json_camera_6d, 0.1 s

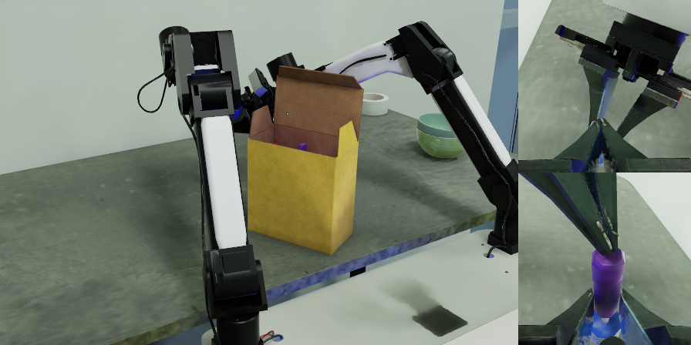R -79 -102 1388, -91 41 11, -20 -64 74, 17. L -78 -145 1344, 41 28 87, 65 57 -49, 0. Camera 592, 0 -92 -38
{"right": {"position": [-0.079, -0.102, 1.388], "rotation": [-0.371, -0.648, -0.665, -0.204, -0.642, 0.739], "gripper": 0.017}, "left": {"position": [-0.078, -0.145, 1.344], "rotation": [0.637, -0.769, -0.051, 0.654, 0.575, -0.492], "gripper": 0.000}}

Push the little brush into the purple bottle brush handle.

{"right": {"position": [-0.079, -0.102, 1.388], "rotation": [-0.371, -0.649, -0.664, -0.203, -0.641, 0.740], "gripper": 0.000}, "left": {"position": [-0.079, -0.144, 1.345], "rotation": [0.632, -0.774, -0.044, 0.660, 0.567, -0.493], "gripper": 0.000}}
